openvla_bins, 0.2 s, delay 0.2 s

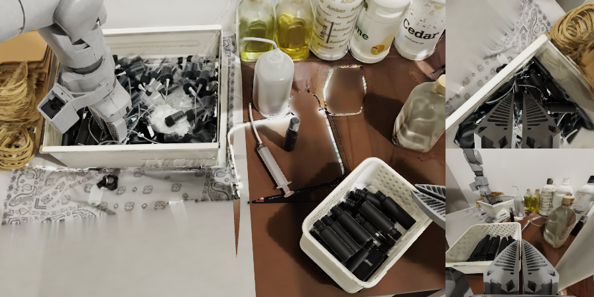R 327 75 846, -60 -32 73, 73 -58 35, 5. L -209 -28 982, 0 44 90, -74 -61 30, 21. Camera 894, 0 -44 -90

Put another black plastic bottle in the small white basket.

128 128 128 128 128 128 2 146 113 92 129 123 110 22
